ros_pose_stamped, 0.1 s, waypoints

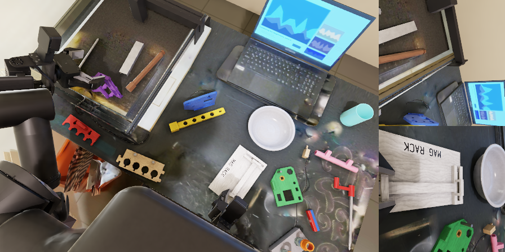R 227 -123 30, 70 -11 -71, -16 -99 0, 35. L 354 443 265, 75 -30 -60, -36 -93 1, 107. Camera 166 16 899, 24 13 -96, 49 -87 0
right_pose: {position: {x: 0.2273, y: -0.1234, z: 0.0299}, orientation: {x: 0.922, y: -0.075, z: 0.380, w: 0.030}}
right_gripper: {position: 0.0349}
left_pose: {position: {x: 0.3544, y: 0.4428, z: 0.2654}, orientation: {x: 0.879, y: -0.161, z: 0.440, w: 0.088}}
left_gripper: {position: 0.1066}

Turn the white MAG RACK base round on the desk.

right_pose: {position: {x: 0.2303, y: -0.1304, z: 0.0306}, orientation: {x: 0.925, y: -0.010, z: 0.380, w: 0.003}}
right_gripper: {position: 0.0000}
